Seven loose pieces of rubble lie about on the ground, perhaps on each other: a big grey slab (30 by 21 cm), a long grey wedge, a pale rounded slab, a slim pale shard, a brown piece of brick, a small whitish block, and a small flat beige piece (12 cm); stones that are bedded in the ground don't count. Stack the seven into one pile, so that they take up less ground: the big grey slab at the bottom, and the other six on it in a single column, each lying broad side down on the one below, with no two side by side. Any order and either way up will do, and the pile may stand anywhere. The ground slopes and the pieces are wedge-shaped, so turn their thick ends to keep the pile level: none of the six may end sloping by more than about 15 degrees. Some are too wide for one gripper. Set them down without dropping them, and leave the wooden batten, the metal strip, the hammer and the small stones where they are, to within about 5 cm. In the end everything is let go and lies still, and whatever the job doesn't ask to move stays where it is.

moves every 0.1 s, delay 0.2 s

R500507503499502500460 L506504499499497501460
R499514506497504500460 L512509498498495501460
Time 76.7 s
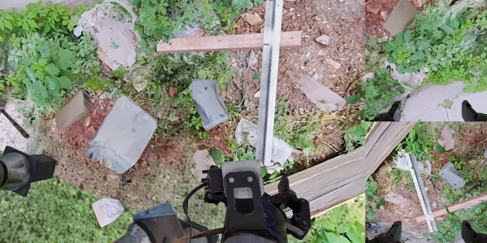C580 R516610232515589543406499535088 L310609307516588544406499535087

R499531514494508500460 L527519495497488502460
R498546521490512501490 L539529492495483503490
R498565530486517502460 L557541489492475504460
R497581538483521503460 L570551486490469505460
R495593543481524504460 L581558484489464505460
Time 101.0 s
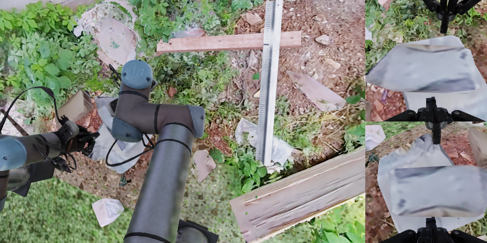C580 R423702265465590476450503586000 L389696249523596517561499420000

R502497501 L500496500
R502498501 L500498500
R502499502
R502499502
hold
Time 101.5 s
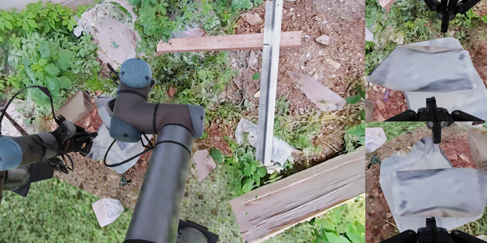C580 R423701265465591476450503586000 L389695249523596517561499420000

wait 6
R499503507500501500500 L498502507500501501500
R498506515500502500500 L496503513499502501500
R495513534500505501500 L492507530499505502500
R492518551500508501500 L488511544498508503500
R489525573500511502500 L483515564498512503500
R487531590500513502500 L478519580498515504500
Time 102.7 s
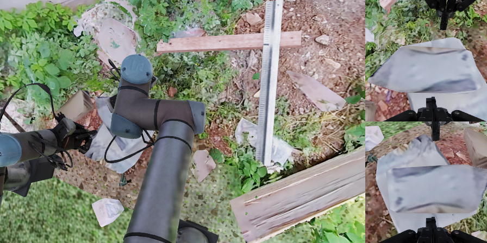C580 R423702271464591477452503588000 L387696253523596516559499419000

R486535602501515503500 L475522593498517505500
R485538610501516503500 L472524601497518505500
R484539613501516503500 L470525606497519505500
R484540615501517503500 L469525608497519505500
R484541616501517503500 L469526609498519505500
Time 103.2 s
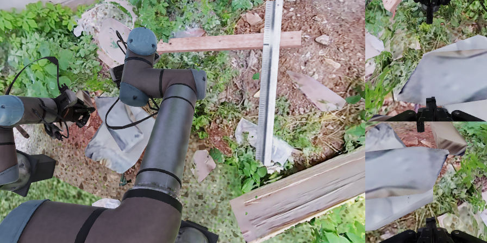C580 R420711300459590484465501594000 L381702279520598510545500411000

R483541616501517503500 L468526609498519506500
R483541616501517503500 L468526609498519506500
R483541615501517503500 L468527609498519506500
R485538606501515503500 L467527609499519506500
R486535597501514503500 L467527609499519506500
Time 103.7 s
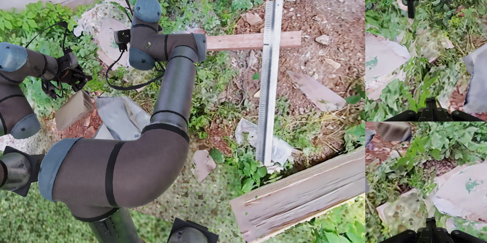C580 R415723335454589493483499598000 L372709311515599504526500403000

R488529577500511502500 L467527609499519506500
R490523560500509502500 L468527608499519506500
R493516538500506501500 L470525599499518506500
R495510522500504501500 L473523590500516505500
R497506511 L478518571500513504500
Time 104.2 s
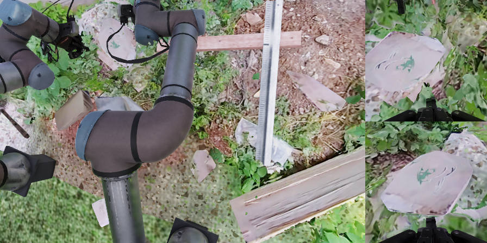C580 R412732361452588499495498600000 L363717343510600501506500400000

R498504505 L482514556500510504500
R498503502 L488510536500507502500
R498502500 L492507522500504502500
R499502499 L495504512
R499502499 L497503506
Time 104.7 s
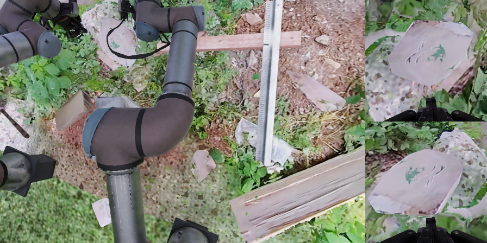C580 R412733364451587501497498600000 L358721361506600500495501400000

R499502499 L498502503
R499502499 L499502502
R499502499 L499502501
R499502499
R499502499
R499501499
hold
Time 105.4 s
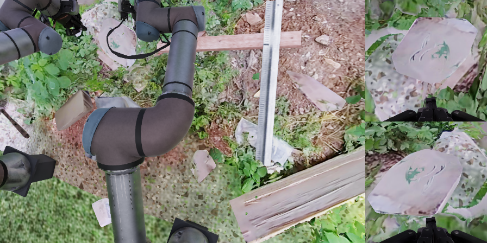C580 R412733364451587500497498600000 L357721363505600500494501400000

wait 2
R499507499500500499500 L501508500500500499500
R499513498501500498500 L501516499501500498500
R498529497502500497500 L503535498501501497500
R497543496503500496500 L504552497502501496500
R494547497502500496500 L504557497502501496500
R492548498502500497500 L505556498501501497500
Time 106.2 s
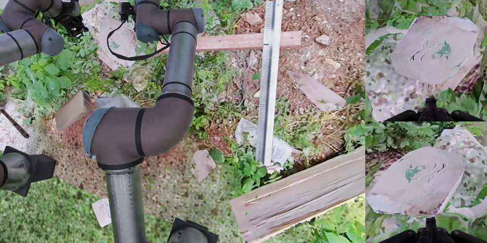C580 R411737363453588501497497600000 L358727363507600501494501400000

R489537499 L507544498
R488525499 L509532498
R490514500 L508520499
R493507501 L508510499
R495503501 L506505500
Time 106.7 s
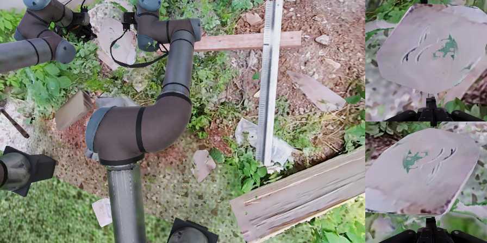C580 R408749362455589502497496600000 L359741362509600502493502400000

R497501501 L505502500
R498499501 L504501500
R497499501 L504500500
R497498501 L503500500
R497498501 L503500500
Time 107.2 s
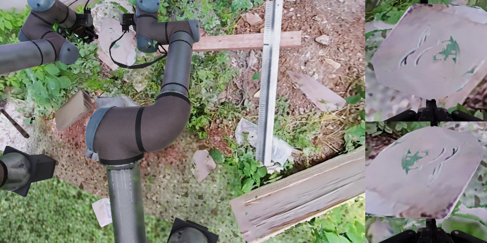C580 R407750362455589502497496600000 L360742362509600502493502400000

R496498501 L503500500
R496498501 L503500500
R496498501 L503500499
R496498501 L503499499
R496498501 L503499499
R496498501 L503499499
R496498501 L503499499
R496498501 L503499499
R496498501 L503499499
R496498501 L503499499
R496498501 L503499499
R496498501 L503499499
R496498501 L503499499
R496498501 L503499499
R496498501 L503499499
R496498501 L503499499
R496498501 L503499499
R496496501 L502497499
R496494501 L502496499
R496491501 L502492499
R496487501 L502488499
R496481501 L503483500
R496476501 L504479500
R495474502 L504477500
R495474502 L504476500
R495476502 L504479500
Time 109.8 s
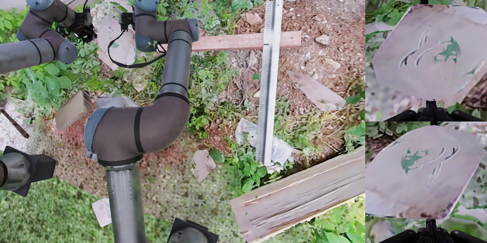C580 R407747362455589502497496600000 L360739362509600501493502400000

R494479501 L504482500
R494483501 L504486500
R494487501 L504490500
R495490501 L504493500
R495492501 L504494500
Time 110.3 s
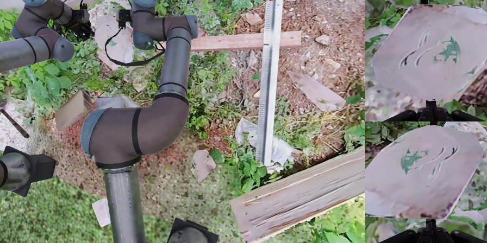C580 R407743362456590502497496600000 L360735362509600501493502400000

R495493501 L504495500
R495493501 L504496500
R495493501 L504496500
R495493501 L504496500
R495493501 L504496500
R495493501 L504496500
R495493501 L504496500
R495493501 L504496500
R495493501 L504496500
R495493501 L504496500
R495488500 L505490499
R495482499 L505484498
R496469495500498501500 L506472491501498499500
R497458491500496501500 L507462484501496499500
R499447481500492500500 L509451469500493499500
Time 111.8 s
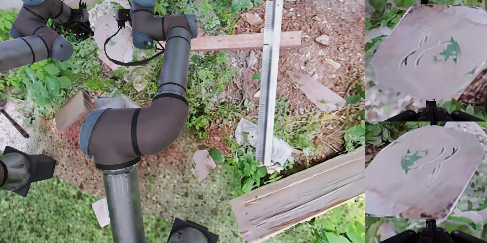C580 R407741362456590502497497600000 L361732362509600501493502400000

R501439473500489500500 L512443455500490498500
R503437462500486500500 L514442440500487498500
R505438454500484499500 L516444429500485497500
R505443447500482499500 L518450420500483497500
R506449443500481499500 L520455414500482497500
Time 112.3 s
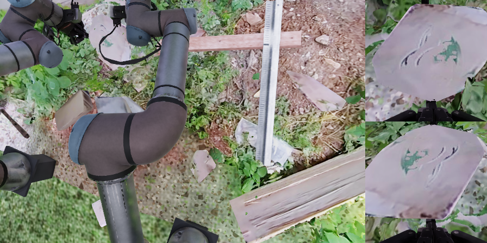C580 R409726354456590497488498599000 L362718350509600502503502400000

R506455440500480499500 L521461411500481497500
R506460439500479499500 L522465409500480497500
R505465437500478499500 L523470407500479496500
R505468436500478499500 L523473407500479496500
R504472435500478499500 L524477406501479496500
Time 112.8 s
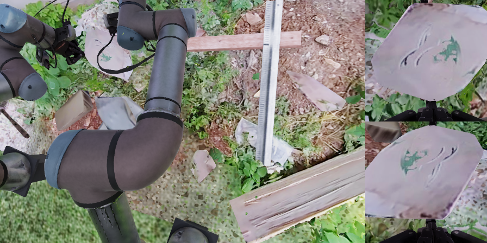C580 R412713337460591488468499595000 L368706324510599503523501403000

R504475434500478499500 L524479406501479496500
R503478433500478499500 L525482406501479496500
R503481431500478498500 L525485406501479497500
R503483429500479498500 L525487406501480497500
R504486428500480498500 L525489406501480497500
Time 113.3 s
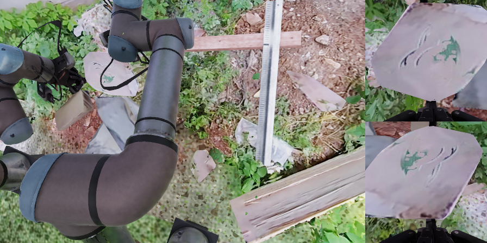C580 R414706318465591479448499585000 L374701295511599506544500410000

R504489425500481499500 L525492406501481497500
R504491423500482499500 L525494406501482497500
R505495421500484499500 L524497407501485497500
R506498420500486499500 L523500408501487497500
R507503424500490500500 L520504418501491498500
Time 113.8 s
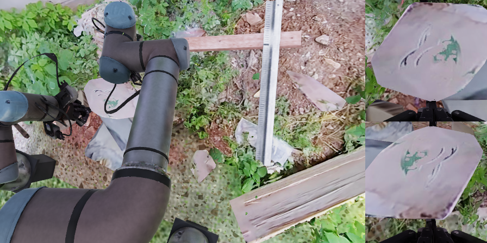C580 R417703296472592473432501573000 L382699266512599508561499421000

R508507429500494500500 L517508427501494498500
R507510444500497500500 L512511444501497499500
R505512457 L509513459
R503510472 L506510475
R501506483 L504507486
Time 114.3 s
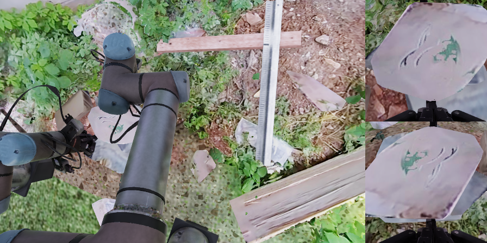C580 R419705276475592471427501568000 L387701243512599509566499425000

R500503490 L502503494
R499501494 L502501498
R499499496
R499499497 L501499502
R499498498 L501499502
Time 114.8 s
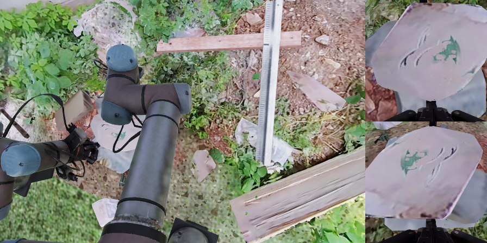C580 R420707272475592471427501568000 L388703239512599509566499425000

R499498498 L501499502
R499498498 L501499502
R499498498 L501499502
R498498498 L501499502
R498499498 L501499502
R498499498 L501499502
R498499498 L501499502
R498499498 L501499502
R499502498 L501501503
R499505498499500501500 L501504503499500499500
R500507498 L502506503
R500509498497500501500 L502507503
R500509498 L502507502
R499509498 L501507502
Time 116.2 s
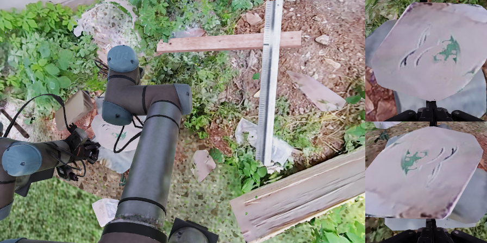C580 R420708272475592471427501568000 L388704240512599509566498425000

R499506499 L500504501
R500504500 L499503501
R501502501 L498501499
R503501503 L496500498
R504498505 L495497496
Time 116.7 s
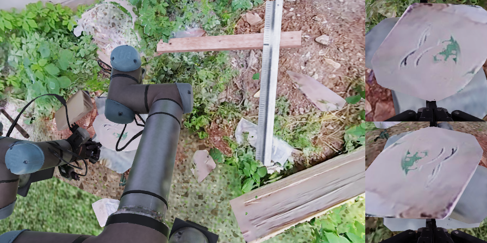C580 R420711272474592469427502568000 L388706240513599508566498425000

R506496507 L494493495
R506486507 L494484495
R506477506 L494475495
R505465506 L495464496
R505454506 L496454496
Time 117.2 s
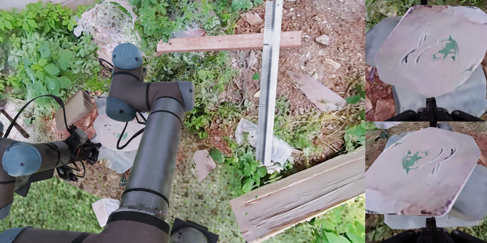C580 R421710273474591468427503568000 L386704238513599509566498425000

R504452505 L497453497
R504454504 L497454498
R503465503 L498466498
R502476502 L498477499
R502486502 L499487499
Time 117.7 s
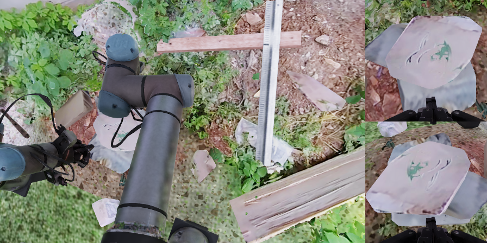C580 R422697274474591468427503568000 L386691237513599509566498425000

R501492501 L499493500
R501496501 L500496500
R501498501 L500498500
hold
hold
